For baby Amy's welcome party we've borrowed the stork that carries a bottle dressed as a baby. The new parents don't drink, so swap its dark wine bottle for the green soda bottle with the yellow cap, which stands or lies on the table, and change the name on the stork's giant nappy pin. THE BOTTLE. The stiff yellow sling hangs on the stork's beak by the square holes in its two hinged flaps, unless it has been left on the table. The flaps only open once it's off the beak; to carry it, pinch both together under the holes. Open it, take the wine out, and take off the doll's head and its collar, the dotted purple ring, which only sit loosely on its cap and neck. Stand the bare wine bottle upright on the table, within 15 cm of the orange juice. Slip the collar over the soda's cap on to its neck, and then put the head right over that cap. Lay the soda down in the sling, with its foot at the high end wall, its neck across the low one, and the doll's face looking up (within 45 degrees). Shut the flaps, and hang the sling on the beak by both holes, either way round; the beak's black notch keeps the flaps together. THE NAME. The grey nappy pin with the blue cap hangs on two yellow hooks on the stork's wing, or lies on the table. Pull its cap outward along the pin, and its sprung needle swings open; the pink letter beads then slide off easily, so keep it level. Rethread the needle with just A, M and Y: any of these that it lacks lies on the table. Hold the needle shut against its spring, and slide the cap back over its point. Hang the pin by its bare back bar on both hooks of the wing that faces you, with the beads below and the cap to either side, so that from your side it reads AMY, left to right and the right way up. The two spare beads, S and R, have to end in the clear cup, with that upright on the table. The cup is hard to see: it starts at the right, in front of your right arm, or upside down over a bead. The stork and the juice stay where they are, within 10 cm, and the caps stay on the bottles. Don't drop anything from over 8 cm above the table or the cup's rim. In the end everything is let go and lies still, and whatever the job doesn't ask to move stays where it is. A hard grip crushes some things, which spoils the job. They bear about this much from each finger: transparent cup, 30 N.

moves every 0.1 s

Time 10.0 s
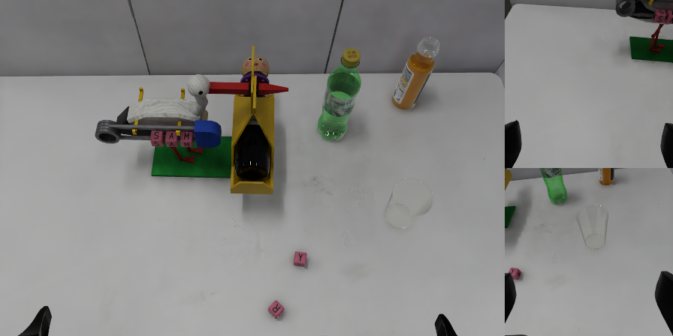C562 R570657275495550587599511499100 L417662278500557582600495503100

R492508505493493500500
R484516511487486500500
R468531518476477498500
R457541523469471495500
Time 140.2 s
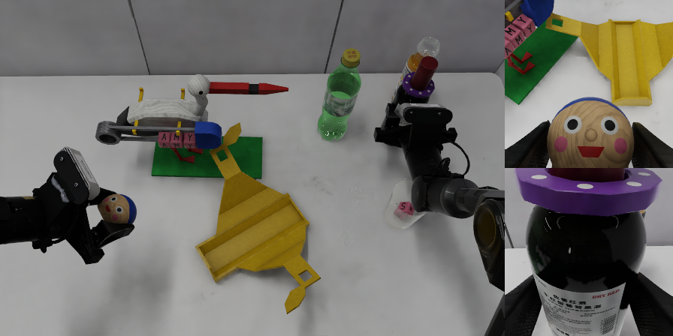C562 R572693381502530595600500498061 L448669316557574535553499415055

R500513496497500500524
R500518494495500500516
R499539489487499501500
R499543488485499501500
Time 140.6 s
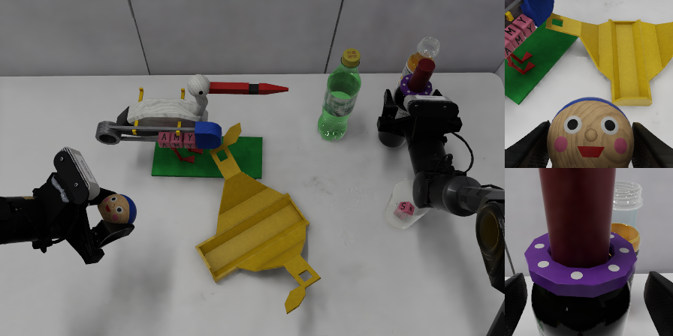C562 R573686383502521598600501498083 L448669316557574535553499415055

R499539489487500501500
R500529492490500500500
R501516495495500500500
R501505498
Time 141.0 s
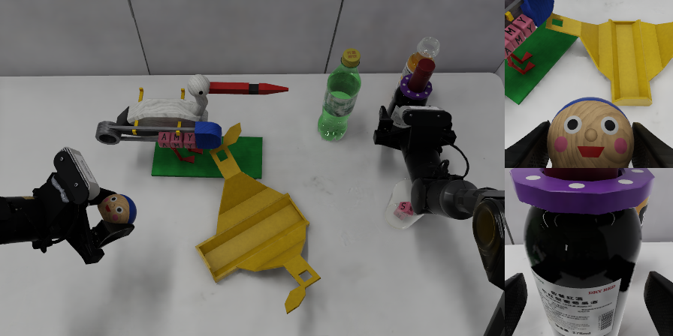C562 R572694381501530595600501498083 L448669316557574535553499415055

hold
hold
hold
R500496491
R500493482
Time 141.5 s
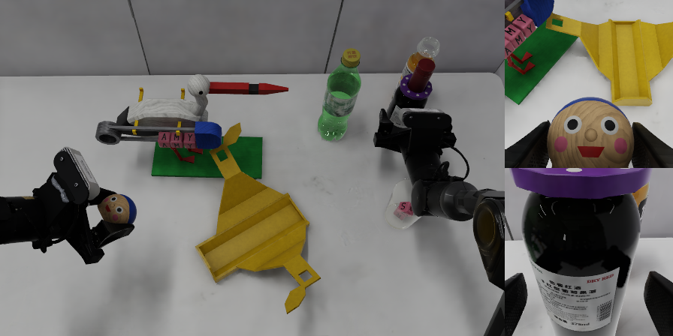C562 R572695380501532595600501498083 L448669316557574535553499415055

R495486468501499500500
R489476461504498500500
R469471463507493500500
R450470469510488500500
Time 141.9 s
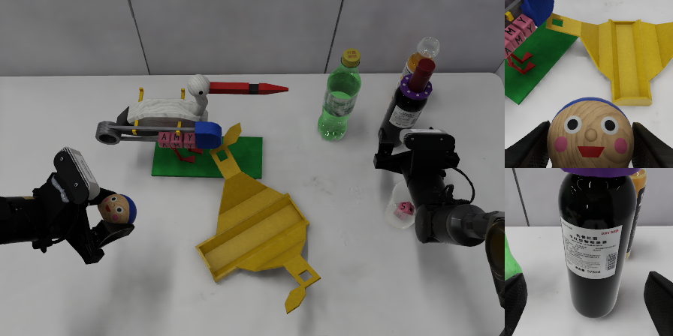C562 R568692366498532595600501502083 L448669316557574535553499415055

R438474493512485501500
R435478514513485501500
R445484528512489502500
R455490533510491501500
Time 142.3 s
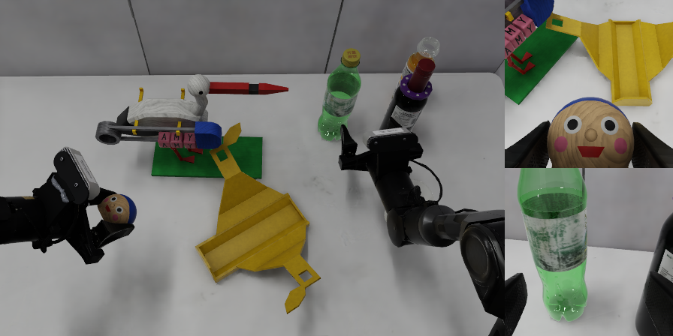C562 R549687369483523596598500517083 L448669316557574535553499415055

R469493527508494501500
R479494520506496501500
R487493512505498501500
R492492507504499501500
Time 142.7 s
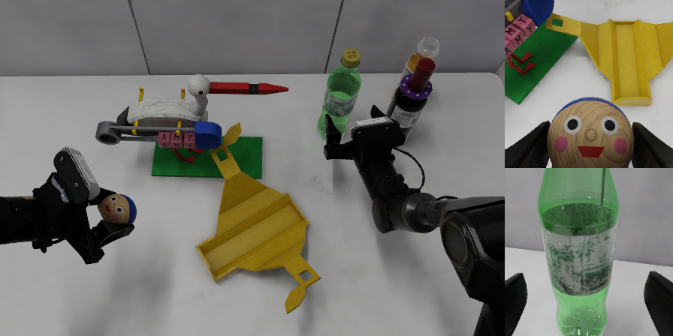C562 R543688375480520596598500521083 L448669316557574535553499415055

R494491504503499500500
R495491504503499500500
R495492503503499501500
R496492503503499501500
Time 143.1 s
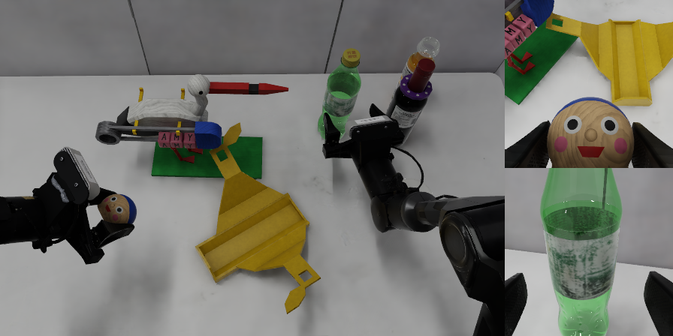C562 R543688375479519596598500521083 L448669316557574535553499415055

R496494502
R497495502
R498497501
R499498500
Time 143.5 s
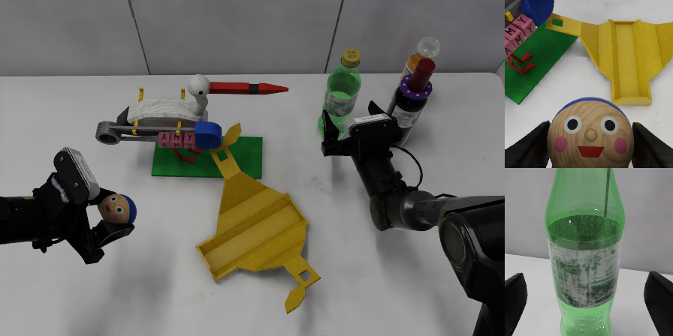C562 R542686376479517596598500521083 L448669316557574535553499415055

hold
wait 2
R498502511
R495504522
R495505525
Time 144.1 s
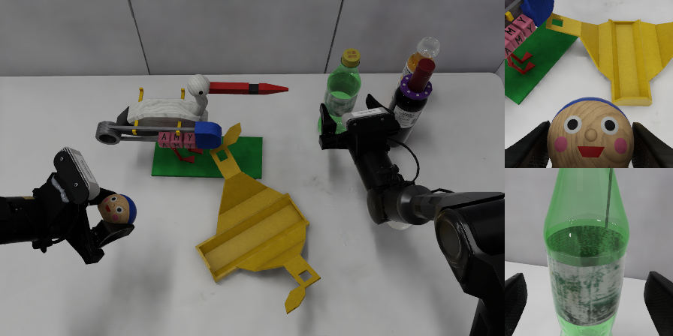C562 R541685380478514597598500522083 L448669316557574535553499415055

R495508522
R497509515
R498508510
R499507505
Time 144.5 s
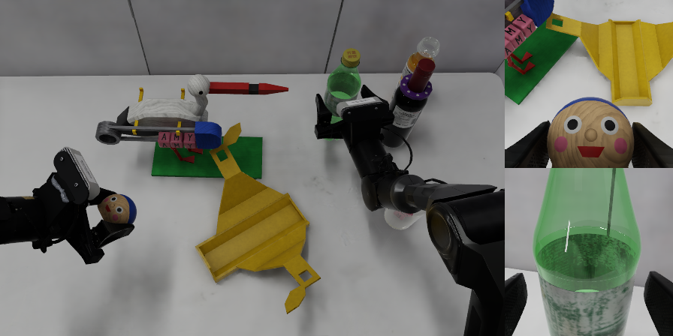C562 R540686385478514597598500522083 L448669316557574535553499415055

R500506502
R501505500
R501505500
R501505500498500499464
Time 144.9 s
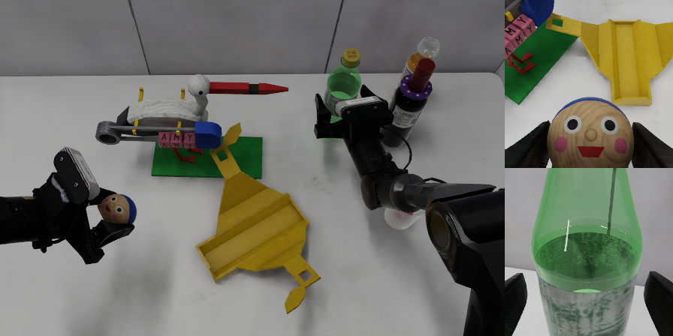C562 R540687386478515596598500522077 L448669316558574535553499415055

R501504500498500499464
R501503500499500500478
R500502500499500500488
R500502500499500500488
R500502500499500500488
R500492500500500500490
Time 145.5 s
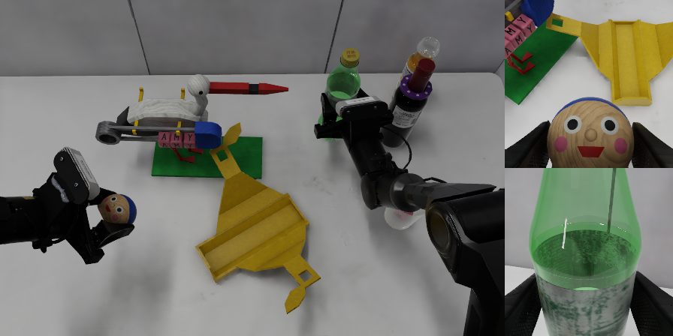C562 R540687386478516596598500522060 L448669316558574535553499415055

R500482500501500500490
R500467493499500502490
R501452487497500504490
R499440473493501509490
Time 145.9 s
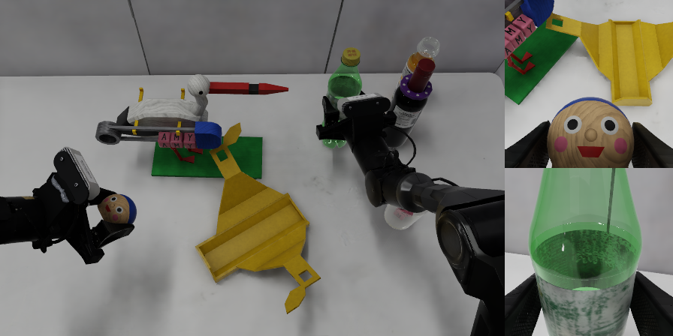C562 R540686382478528594598502522060 L448669316558574535553499415055

R496428464491501514490
R492428458487502519490
R490436454483504522490
R487455455478506522490
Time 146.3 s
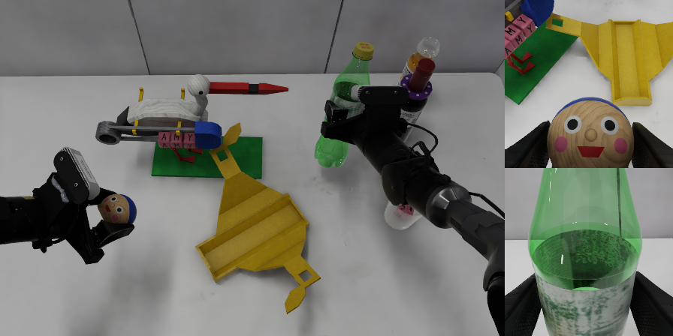C562 R538673369476544586597520517060 L448669316558574535553499415055

R483471456475507521490
R480481460473510520490
R478482465473512519490
R477481468475515517490
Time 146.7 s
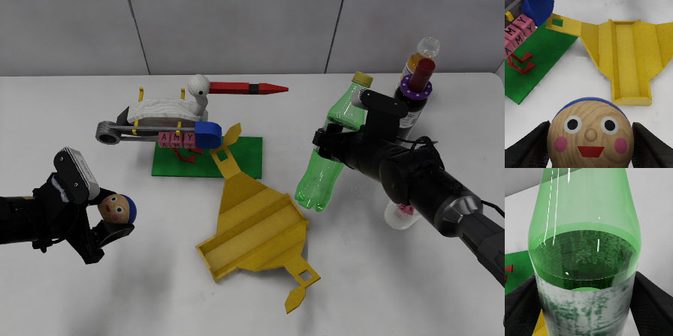C562 R532675351475574563591540490060 L448669316558574535553499415055

R476482468475515515490
R474484467474518513490
R473487466473519511490
R470495467472521509490
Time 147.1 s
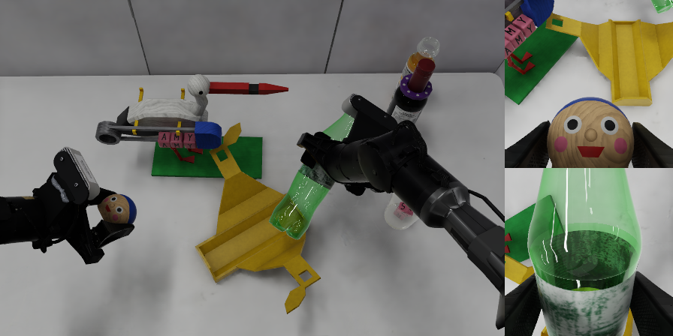C562 R526675338479590539583537459060 L448669316557574535553499415055

R469502467471522507490
R466513472471523505490
R463521476471523503490
R461532486475521502490
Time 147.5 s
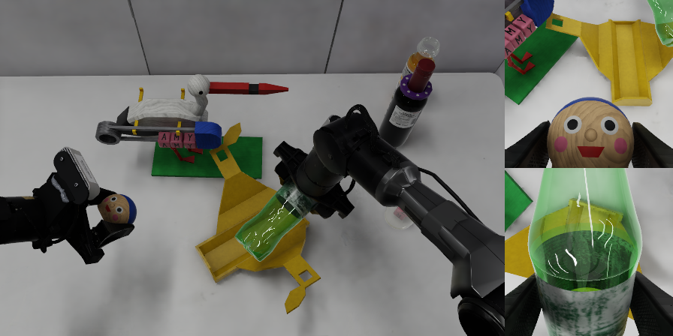C562 R516683329486598510569517429060 L448669316558574535553499415055

R460539494478520502490
R466536499484516502490
R473531501489512502490
R481517501493508502490
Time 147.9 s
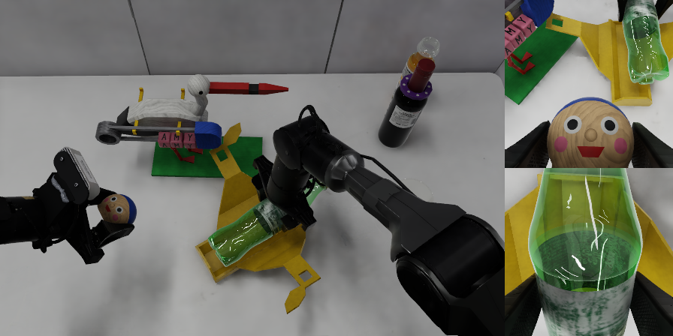C562 R508698328489599494557501418060 L448669316558574535553499415055

R485508501496505503490
R488497502499503504490
R490491501500502504490
R491488501501502504490
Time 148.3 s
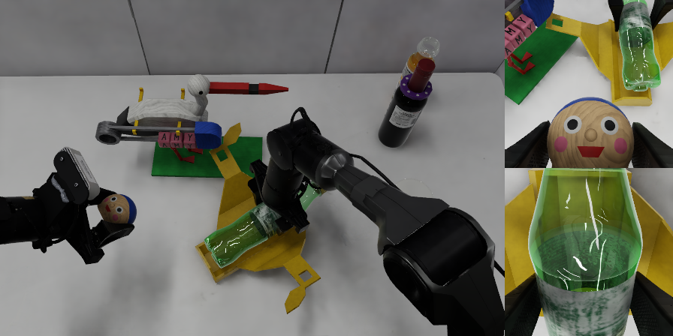C562 R506703328489599490554497416060 L448669316558574535553499415055

R492488501502502504490
R492488500501501504490
R492488500501501504490
R493489501501501503490
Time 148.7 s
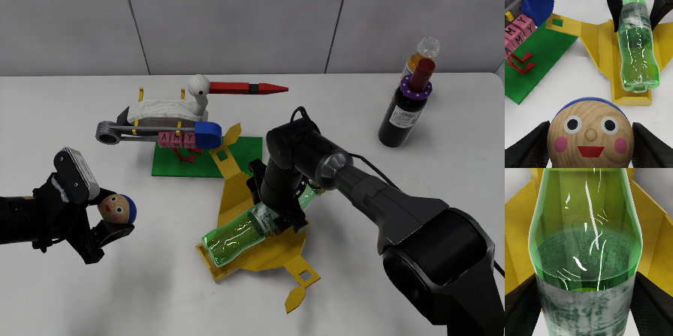C562 R505702328488599490553498415060 L448669316558574535553499415055

R496491501
R498493501
R500496500
hold
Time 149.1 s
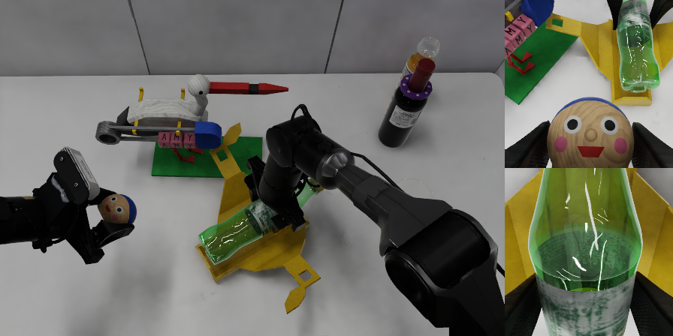C562 R504700328486599491553500415060 L448669316558574535553499415055

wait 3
R501511501
R502522501500501501490
R502531501
R501537501
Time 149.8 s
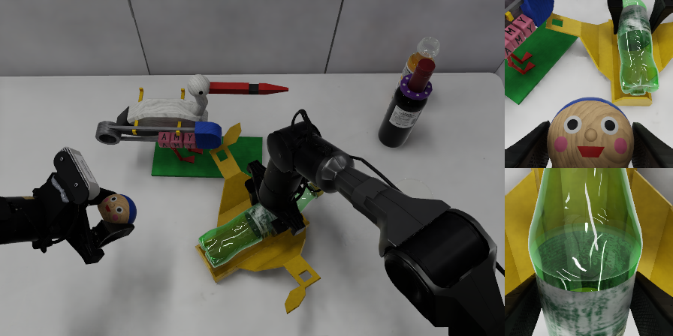C562 R504704327485598491552500415060 L448669316558574535553499415055

R501533502
R502525502
R503517501
R503513501
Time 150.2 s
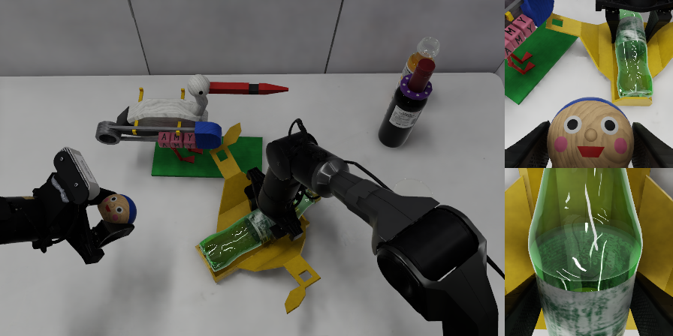C562 R504710327485598491552500415060 L448669316558574535553499415055

R503511501
R503511501
R504510500499500499517
R504510500499500499517
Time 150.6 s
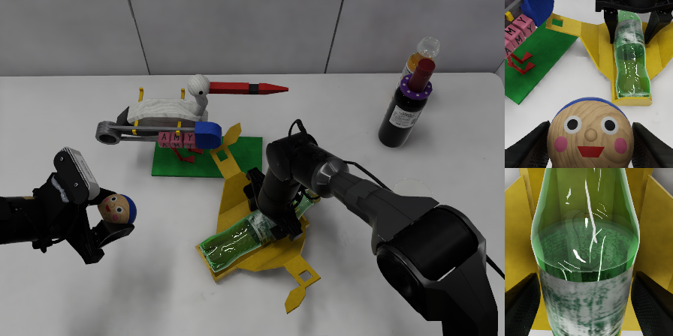C562 R504710327484598491552500415070 L448669316558574535553499415055

R504510500499500499511
R504511501
R504510501
R504509499
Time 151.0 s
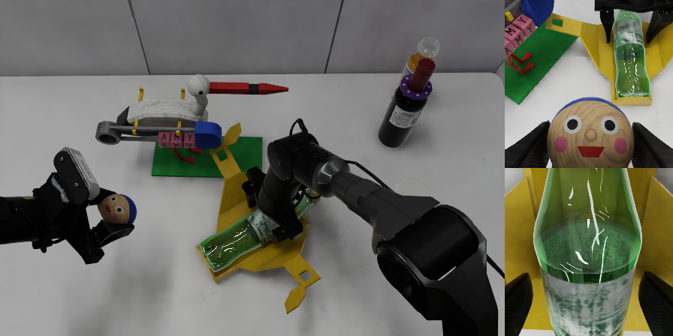C562 R504710328484598491552501415075 L448669316558574535553499415055

R503508498
R503506498
R503505498
R502503498
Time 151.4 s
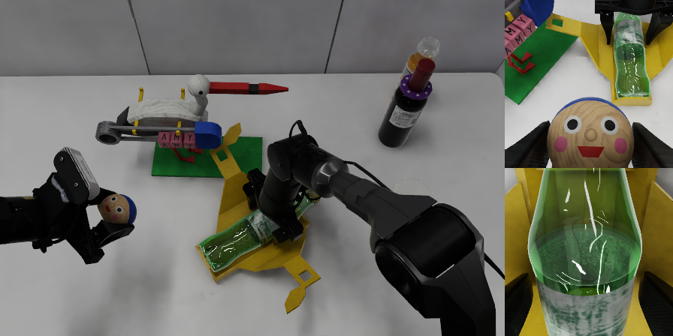C562 R504712328484598491552500415075 L448669316558574535553499415055

R501501499
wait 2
R501490500
R502480500
R508468504504498500500
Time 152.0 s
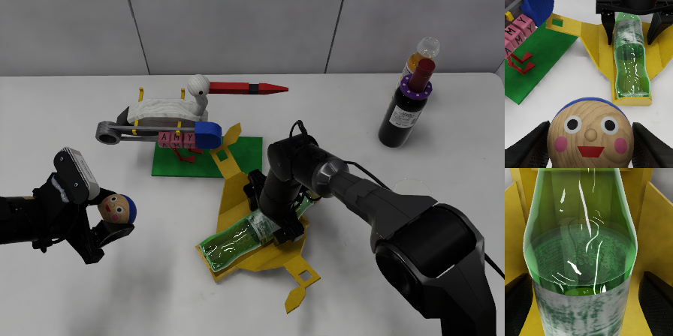C562 R505710327485598490552499415075 L448669316558574535553499415055

R515455508508496500500
R534457520519488500500
R551466526528481500500
R562475532535476498500
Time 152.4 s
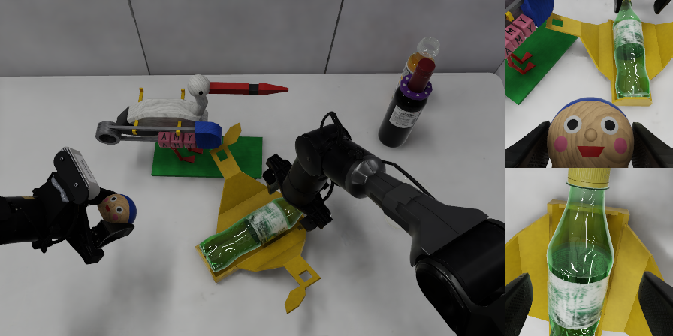C562 R517699332485599507563515424075 L448669316558574535553499415055

R563476538540475497500
R562474541543475494500
R560471543545476492500
R558469545545479487500
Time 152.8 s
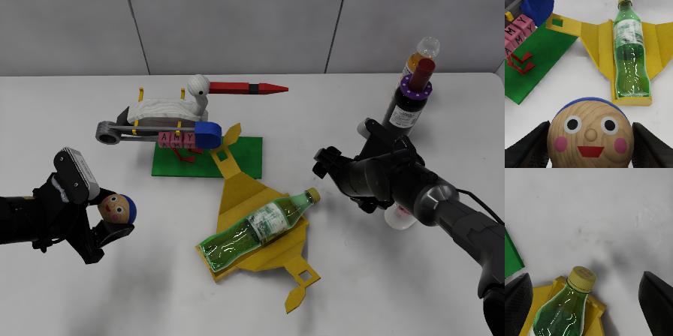C562 R538694344483588544581538456076 L448669316558574535553499415055

R556468546546481484500
R552465545546485480500
R550463544546488477500
R547460543546493474500
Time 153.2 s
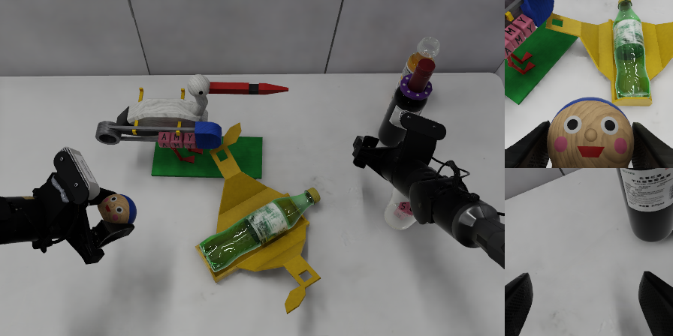C562 R556686358488561578594532490076 L448669316558574535553499415055

R546459542545497472500
R540466535538500475500
R533471528531502478500
R522478519522502485500
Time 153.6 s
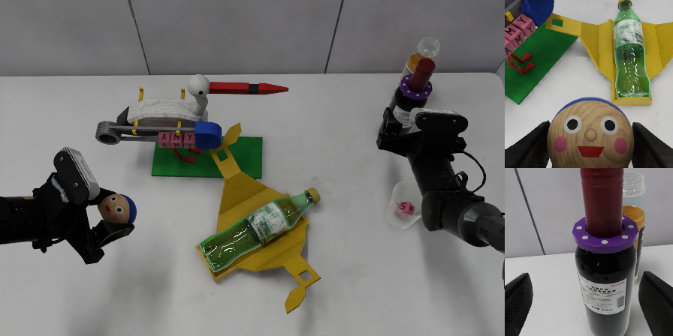C562 R568678369498528596600508499076 L448669316558574535553499415055

R515483513516501489500
R508488508510501494500
R503490506507500497500
R500491504504500499500
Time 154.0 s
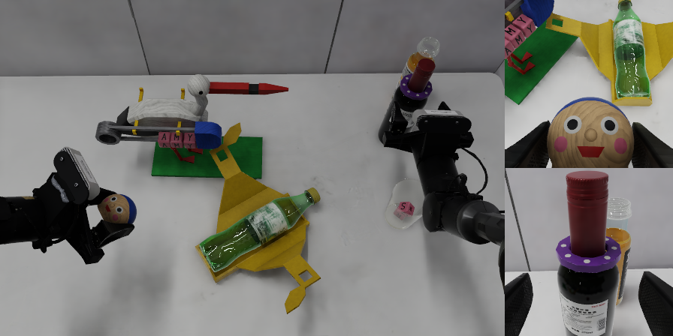C562 R571676371501520598600501499076 L448669316558574535553499415055

R500492503503500499500
R500492503503500499500
R500492503503500499500
R500492503
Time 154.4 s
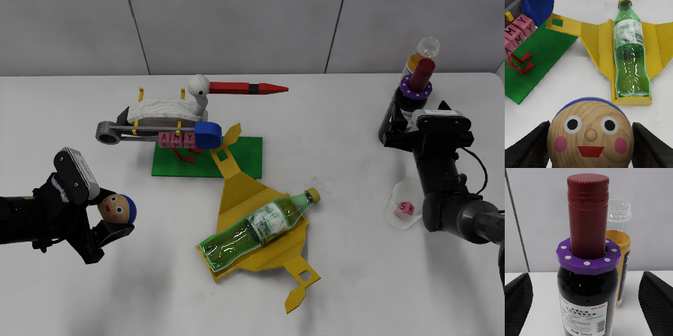C562 R571676371501519598600500499076 L448669316558574535553499415055

R500494503
R500495502
R500497501
hold
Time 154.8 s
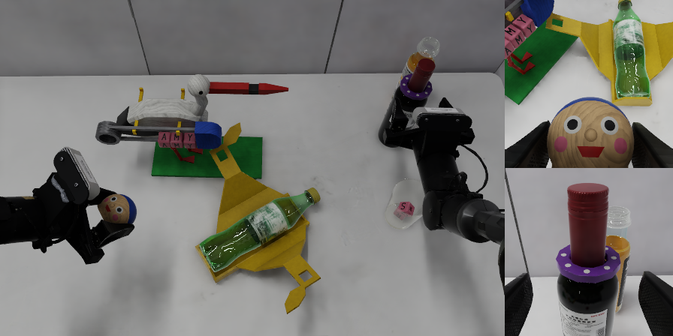C562 R571674371501517599600500499076 L448669316558574535553499415055

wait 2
R501500507
R502501513
R502504520
R502508523
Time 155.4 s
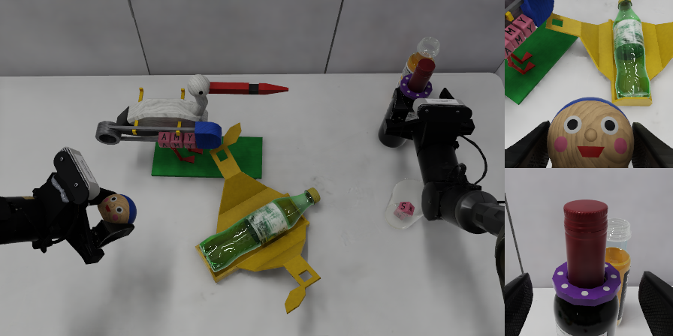C562 R572673376502514599600500498076 L448669316558574535553499415055

R501510520
R500511517
R500510511
R500509508
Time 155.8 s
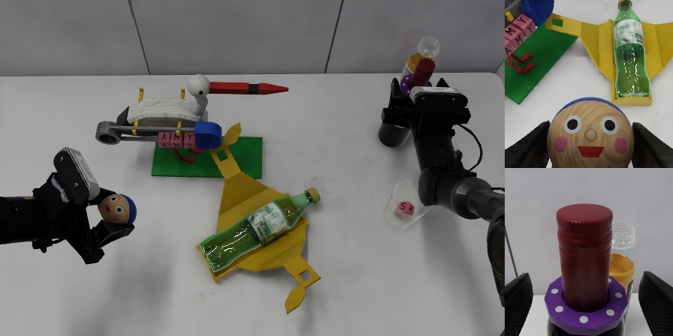C562 R572674382502514599600500498076 L448669316558574535553499415055

R500508504
R500508501
R500508500
R500508500
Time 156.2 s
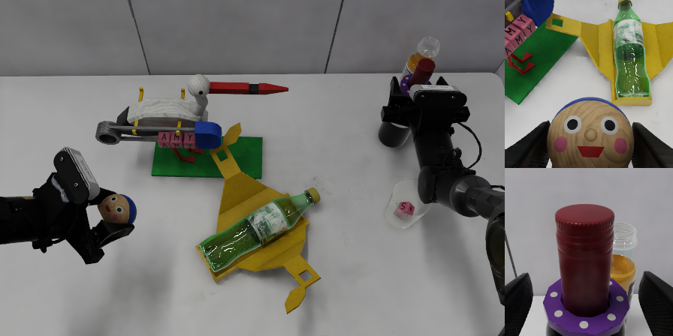C562 R572674383502515599600500498076 L448669316558574535553499415055

R500507499498500500470
R500507499498500500470
R500506499498500500483
R500505499499500500491
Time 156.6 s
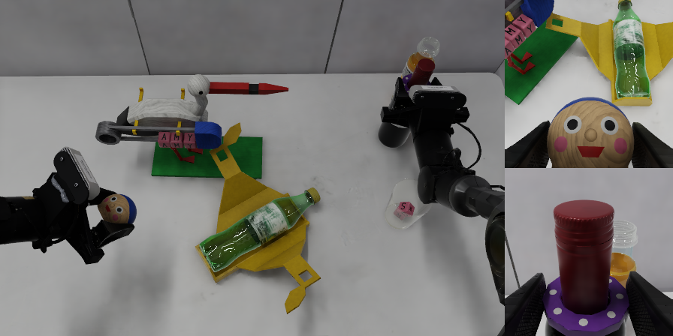C562 R572675383502515599600500498056 L448669316558574535553499415055

R500505499499500500491
R500504499499500500491
R500494499
R500484499
R499470499
R499456499
R499449500
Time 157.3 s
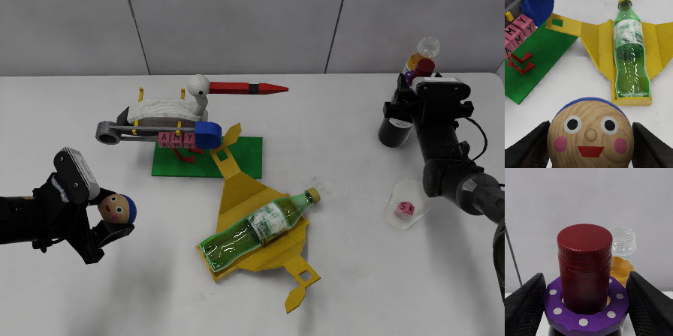C562 R572669382501519598600499499056 L448669316558574535553499415055

R499449500503500501490
R500460499503500501490
R500469499
R493467495500498495490
